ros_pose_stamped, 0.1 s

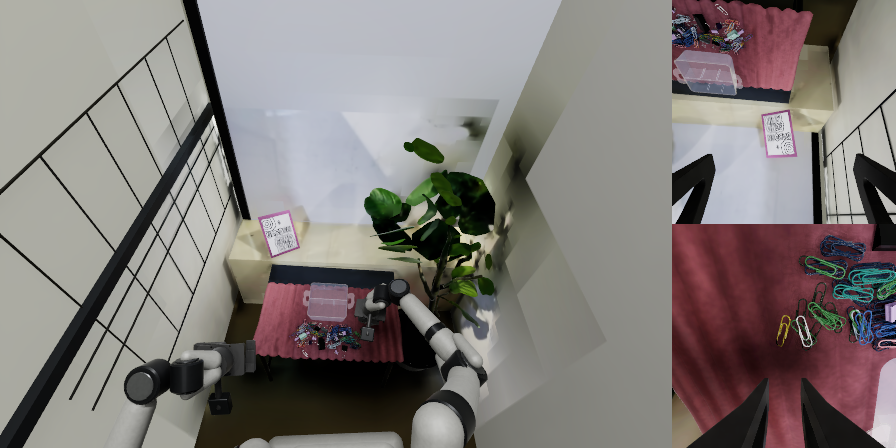R 483 -124 64, 0 -1 -100, 22 98 -1, 20. L 275 251 361, 56 -3 -83, 0 100 -4, 89. Camera -47 22 1173, 67 -3 -74, -3 -100 1
right_pose: {position: {x: 0.4834, y: -0.1242, z: 0.0644}, orientation: {x: -0.110, y: -0.994, z: 0.004, w: 0.002}}
right_gripper: {position: 0.0197}
left_pose: {position: {x: 0.2754, y: 0.2506, z: 0.3610}, orientation: {x: -0.008, y: 0.957, z: -0.020, w: 0.290}}
left_gripper: {position: 0.0888}

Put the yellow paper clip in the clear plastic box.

right_pose: {position: {x: 0.4853, y: -0.1254, z: 0.0609}, orientation: {x: -0.129, y: -0.992, z: 0.004, w: 0.001}}
right_gripper: {position: 0.0206}
